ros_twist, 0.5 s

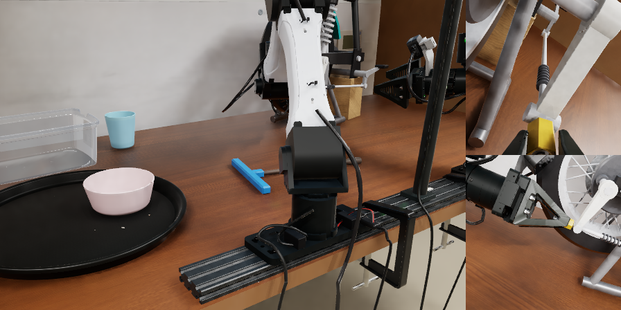R 232 -179 175, 91 40 -8, 41 -89 21, 95. L 419 -130 142, 24 -96 -13, -82 -27 50, 19. Camera -407 649 329, 80 -51 -31, -54 -84 -1

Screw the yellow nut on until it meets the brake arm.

right_twist: {linear: {x: 0.000, y: 0.000, z: 0.000}, angular: {x: 0.00, y: 0.00, z: 0.00}}
right_gripper: {position: 0.095}
left_twist: {linear: {x: 0.001, y: 0.001, z: -0.001}, angular: {x: 0.44, y: -1.77, z: -0.22}}
left_gripper: {position: 0.007}
